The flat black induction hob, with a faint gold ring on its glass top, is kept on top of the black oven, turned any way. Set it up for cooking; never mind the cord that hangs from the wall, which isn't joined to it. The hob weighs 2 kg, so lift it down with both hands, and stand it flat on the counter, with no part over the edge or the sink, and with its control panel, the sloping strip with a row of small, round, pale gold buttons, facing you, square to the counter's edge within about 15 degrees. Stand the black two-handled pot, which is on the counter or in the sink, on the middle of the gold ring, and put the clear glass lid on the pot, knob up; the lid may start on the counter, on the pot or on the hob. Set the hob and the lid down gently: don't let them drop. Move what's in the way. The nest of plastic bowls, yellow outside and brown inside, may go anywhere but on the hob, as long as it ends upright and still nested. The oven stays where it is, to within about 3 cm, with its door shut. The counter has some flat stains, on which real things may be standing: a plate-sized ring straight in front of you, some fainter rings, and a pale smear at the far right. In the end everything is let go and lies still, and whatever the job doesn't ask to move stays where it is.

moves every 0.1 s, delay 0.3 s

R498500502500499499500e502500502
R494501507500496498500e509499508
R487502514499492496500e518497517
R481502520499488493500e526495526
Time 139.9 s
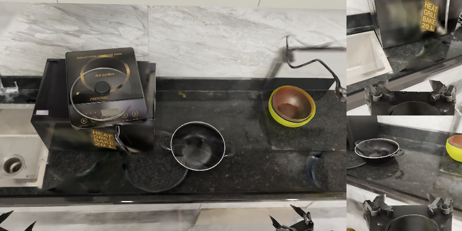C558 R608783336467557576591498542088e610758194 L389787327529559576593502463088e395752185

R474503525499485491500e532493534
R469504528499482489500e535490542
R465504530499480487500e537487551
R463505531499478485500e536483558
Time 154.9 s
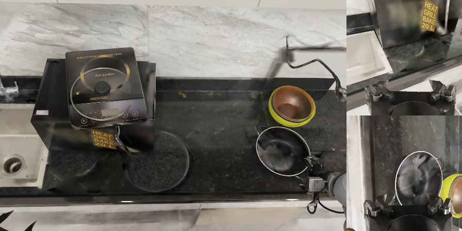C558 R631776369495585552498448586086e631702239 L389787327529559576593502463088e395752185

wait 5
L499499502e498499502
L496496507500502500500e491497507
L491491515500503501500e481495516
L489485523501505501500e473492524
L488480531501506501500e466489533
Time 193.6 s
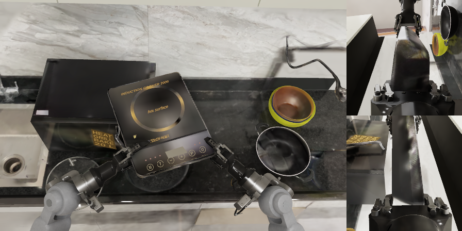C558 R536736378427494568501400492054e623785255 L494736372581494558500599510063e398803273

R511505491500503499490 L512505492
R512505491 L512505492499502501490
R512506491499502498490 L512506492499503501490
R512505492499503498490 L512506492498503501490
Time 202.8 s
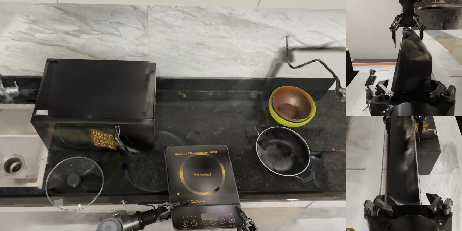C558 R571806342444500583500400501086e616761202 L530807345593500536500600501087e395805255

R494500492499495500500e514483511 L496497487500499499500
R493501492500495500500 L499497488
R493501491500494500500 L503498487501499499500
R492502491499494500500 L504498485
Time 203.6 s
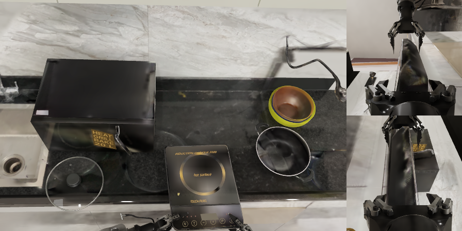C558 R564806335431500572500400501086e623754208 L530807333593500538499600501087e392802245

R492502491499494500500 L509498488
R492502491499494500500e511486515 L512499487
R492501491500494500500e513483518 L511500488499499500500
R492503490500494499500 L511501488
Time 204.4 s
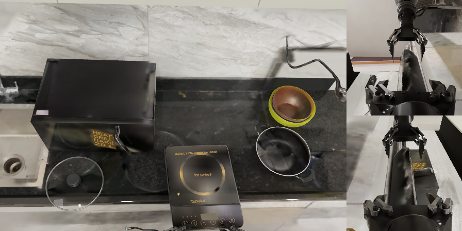C558 R558806328420501561499400501086e630746217 L536806324592500540499600501087e395803240

R494500494499495500500 L510498495
R495500494500496500500 L510499495
R495500495500496499500 L509498496
R496500495500497500500e505491511 L508499496
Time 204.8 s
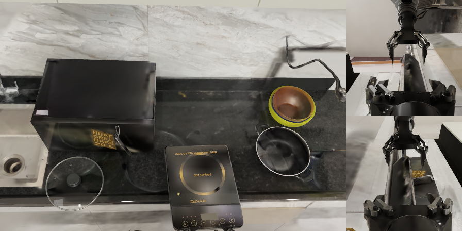C558 R555806325416501554500400501086e632742222 L540805322591500541499600501087e398805239

R496499495500497500500e506490514 L507499496
R496500496499497500500 L506499497499499500500
R498500498 L504500498
R498494498499499498500 L503495498499500502500
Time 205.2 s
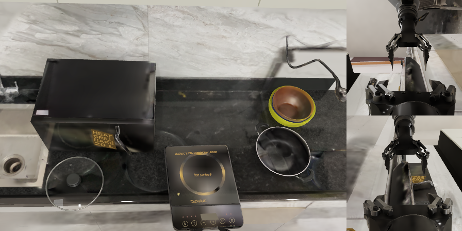C558 R553805323414501550500400500086e633740224 L543805321591500541499600501087e400807239

R498489497498498496500 L502491499498500504500
R497485497498498495500e496484488 L502484500498500504500
R497488498498499496500e498484494 L501487501499500503500
R497494498 L500491502
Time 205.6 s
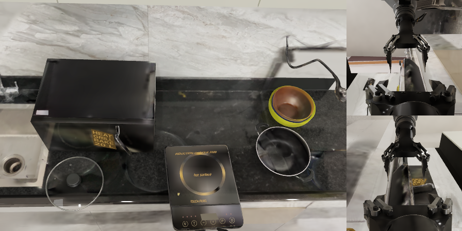C558 R552802322412505548496400503086e633737224 L545803320591505541495600498087e401807239

L500497502
hold
hold
hold
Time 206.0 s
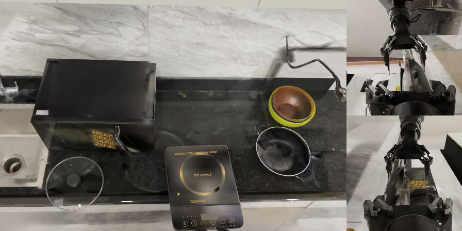C558 R551800321412508547493400504086e632734222 L545800320591506541494600498087e401808240

R501500505 L497500506
R501500510 L493500511
R501500511 L493501511
R503498510 L493500510
R504495510e504497509 L493497509
R504494510e503497509 L493497510
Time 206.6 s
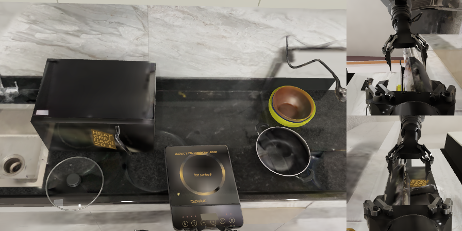C558 R552800324412508547493400505086e633734224 L543800323591506541494600498087e400807241

R505493512 L493495512
R506492514 L493494513
R506492514 L492494514501498501500
R506492517502501499500 L491495516501498502500
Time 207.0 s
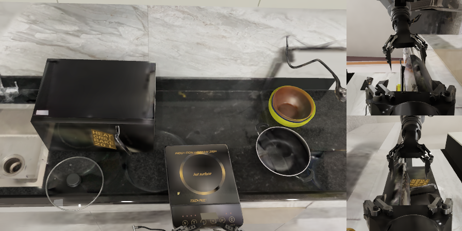C558 R553799327412509546493400506087e634734226 L541798325591507540494600497087e399807243

R507494518 L490496518
R508494520501501498500 L489497519501499502500
R508495520 L489499519
R508495520502501498500 L489500521500498503500
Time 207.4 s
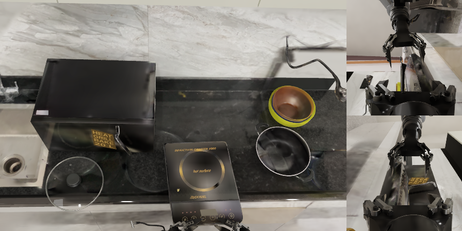C558 R553798330412509546492400506087e635734228 L540797329591508540493600497087e399807246

R508495520 L489501521500498503500
R509495520501502498500 L488500521501498503500
R509495520 L488501521501498503500
R507496514 L491501516
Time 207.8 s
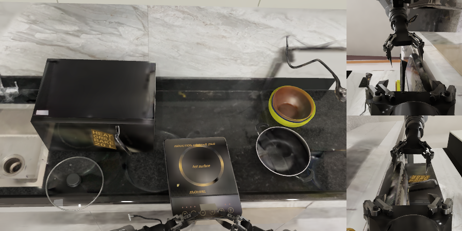C558 R555797336412512545490401507087e636734231 L537796333591510540491600496087e398806249

R507497514501501498500 L490501517
R507497516 L489501519500498502500
R507497515e502497509 L490502518500498502500
R508497515501502498500 L490502518500498503500
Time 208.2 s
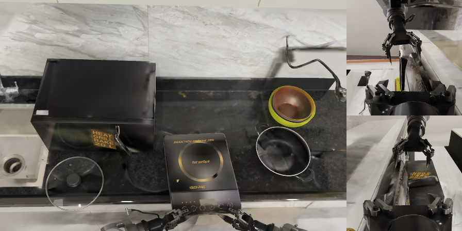C558 R556796340412513545489401508087e636734234 L535795337591511539490599495087e397806253

R508497516 L488503519500498503500
R507497514 L489503518501497503500
R508498514501501498500 L489502518501497502500
R508498517 L488502520500498503500
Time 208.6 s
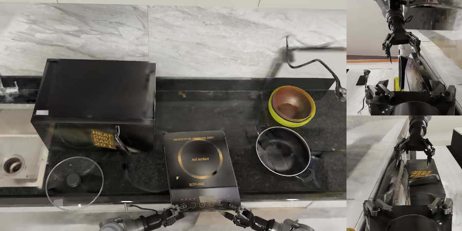C558 R557796344412515546488401509087e637734237 L533794341591513539488599495087e396805255

R508497515 L489502519500498503500
R508497515501502498500 L489502519501497502500e501500504
R508497516 L488502521500497502500e501500505
R508497515 L489502520500497502500
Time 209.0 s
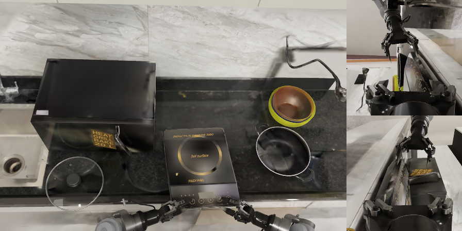C558 R558795347412516545487401509087e637734239 L531794344591515538486599494087e396805257

R508497515501502498500 L489502520501497503500
R508497516 L488502521500497503500
R507497514 L488502519500497502500
R508497514501501498500 L488501519501498502500
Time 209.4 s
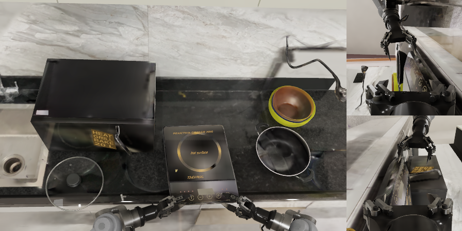C558 R559795351413518545485402510087e638735241 L529794348591517538485599493087e396805260

R508497516 L487501521501498502500
R508497515502502498500 L488501521501497502500
R508497514 L488501520500497502500
R507496515 L487501521500497502500
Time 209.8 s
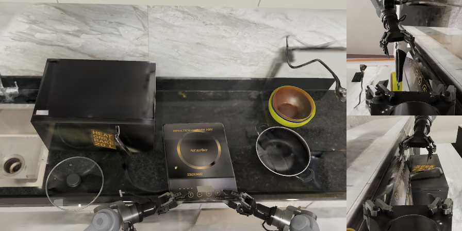C558 R560795354413519544484402511087e638735243 L527793351591517538484598493087e396804262

R507496514 L488501520501497502500
R508496513 L488500519501497501500
R507496514 L487500520
R507496514 L488500519
